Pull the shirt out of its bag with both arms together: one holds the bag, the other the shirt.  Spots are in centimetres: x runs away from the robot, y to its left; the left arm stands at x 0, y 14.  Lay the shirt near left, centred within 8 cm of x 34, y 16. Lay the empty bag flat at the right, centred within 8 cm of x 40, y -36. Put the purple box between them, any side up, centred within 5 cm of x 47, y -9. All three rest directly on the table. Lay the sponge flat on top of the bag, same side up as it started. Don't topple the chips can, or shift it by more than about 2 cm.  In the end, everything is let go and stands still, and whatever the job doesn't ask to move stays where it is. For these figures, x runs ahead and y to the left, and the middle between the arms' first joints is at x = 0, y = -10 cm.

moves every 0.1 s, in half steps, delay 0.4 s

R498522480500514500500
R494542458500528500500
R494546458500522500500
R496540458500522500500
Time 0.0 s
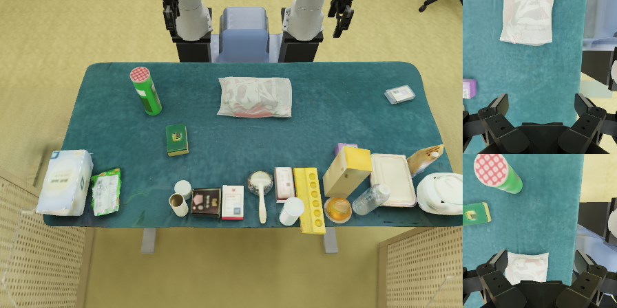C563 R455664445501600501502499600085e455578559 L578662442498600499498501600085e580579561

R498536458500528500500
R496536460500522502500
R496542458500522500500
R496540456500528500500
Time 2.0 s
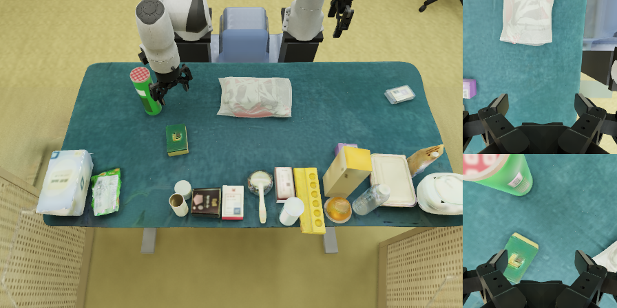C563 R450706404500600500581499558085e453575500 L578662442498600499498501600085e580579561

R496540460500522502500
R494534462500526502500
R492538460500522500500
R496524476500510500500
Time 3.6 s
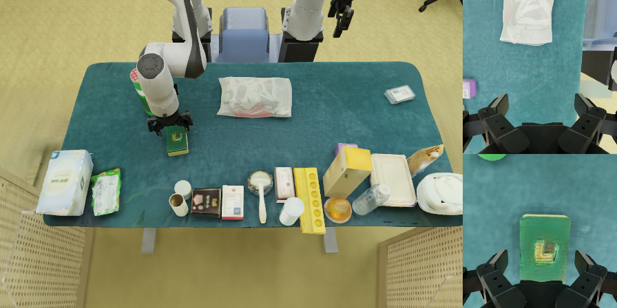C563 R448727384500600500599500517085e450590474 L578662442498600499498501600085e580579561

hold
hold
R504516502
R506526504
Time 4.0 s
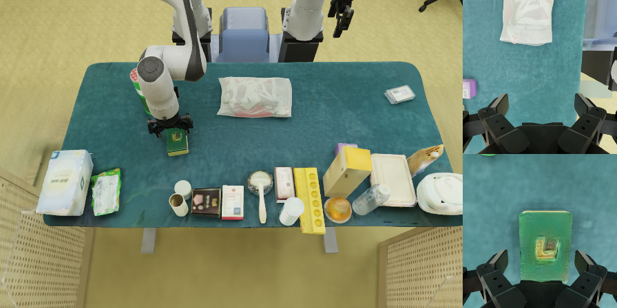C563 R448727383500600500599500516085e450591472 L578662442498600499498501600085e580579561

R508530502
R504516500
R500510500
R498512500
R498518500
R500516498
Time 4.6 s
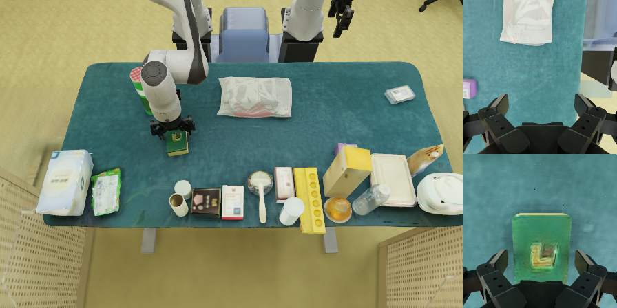C563 R449732384500600501599500516085e451593470 L578662442498600499498501600085e580579561

R500510498
R500508498
R500504498500502500460
R500500498500502500460
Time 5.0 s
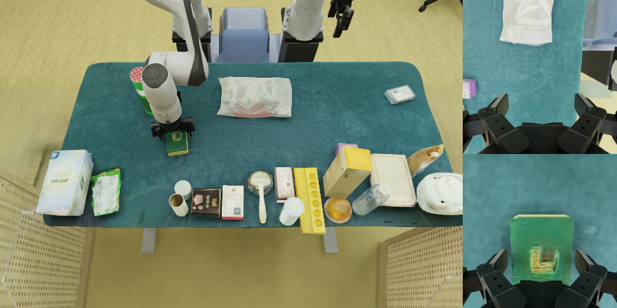C563 R449735384500600501599500516085e451594469 L578662442498600499498501600085e580579561

R500496498500500500460
R500496500500500500460
R500498500500500500460
R500500500500500500460
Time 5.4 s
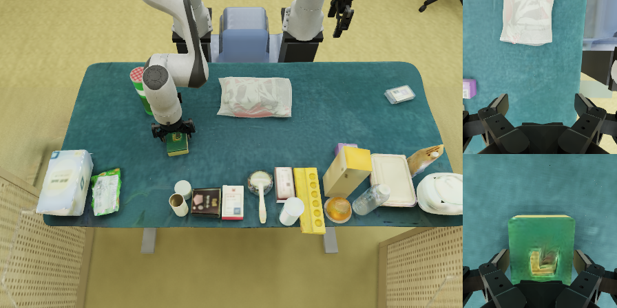C563 R449736383500600500599500515067e451594469 L578662442498600499498501600085e580579561

R500500500500500500460
R500500502500500500460
R510458508500496500490
R520416514500492500490
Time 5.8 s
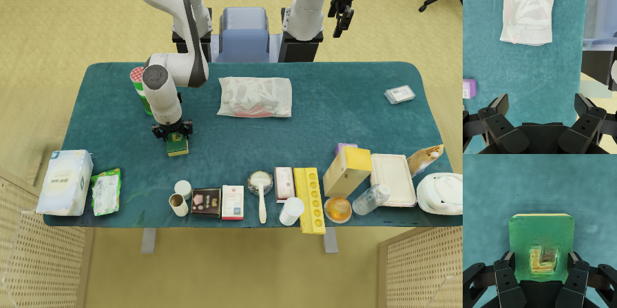C563 R449735383500600500599500515059e451594469 L578662442498600499498501600085e580579561

R538418530500488500490
R550458540500484500490
R554494544500482500490
R530494524498490500490
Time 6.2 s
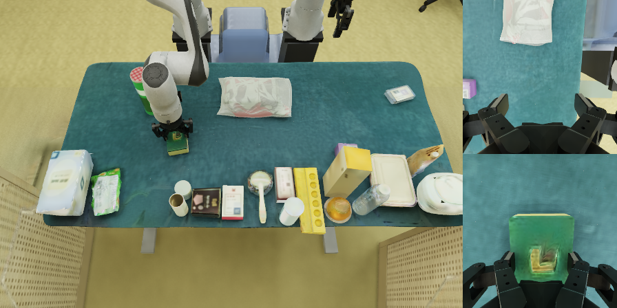C563 R451727384500600500598500518059e452591472 L578662442498600499498501600085e580579561

R528478522500490500490
R540482532500484500490
R560482545500482500490
R536486528498490502490
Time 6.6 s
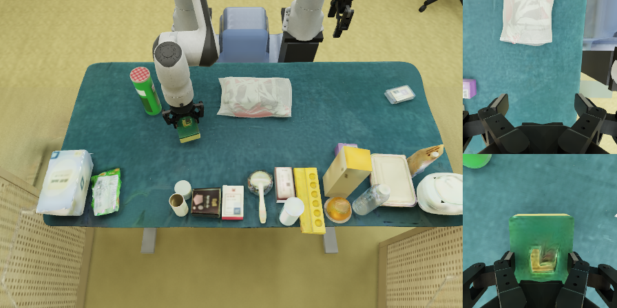C563 R461720392500600500596500529059e455583482 L578662442498600499498501600085e580579561

R526488524500490502490
R538490530500484500490
R560484545500482500490
R538486528498490500490
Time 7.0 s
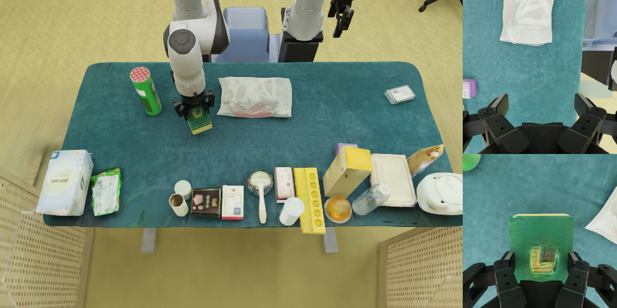C563 R470717399500600500593500538059e457580488 L578662442498600499498501600085e580579561

R530494524500490500490
R538496530500484500490
R560492545500480500490
R538490528498488500490
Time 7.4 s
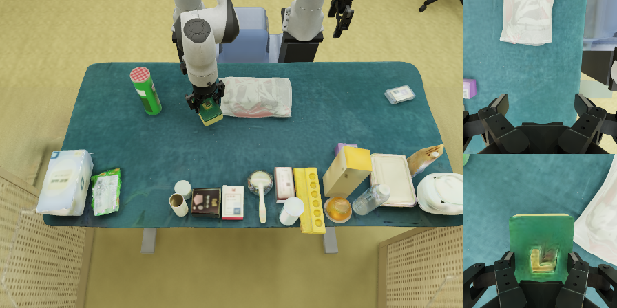C563 R479714405500600500588500547059e459578493 L578662442498600499498501600085e580579561

R530496524500490500490
R540500530500484500490
R562498545500480500490
R538494528498490500490
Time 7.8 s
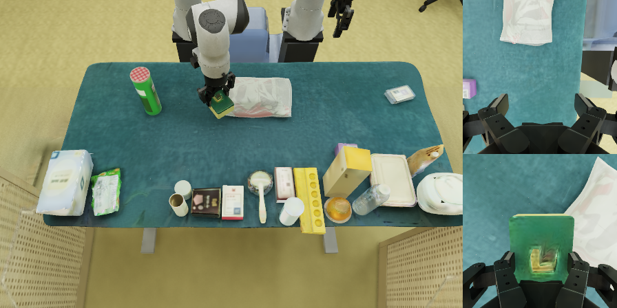C563 R488713412500600500582500557059e461576497 L578662442498600499498501600085e580579561

R528496524498492500490
R540500530500484500490
R558500542500482500490
R538498528500490500490
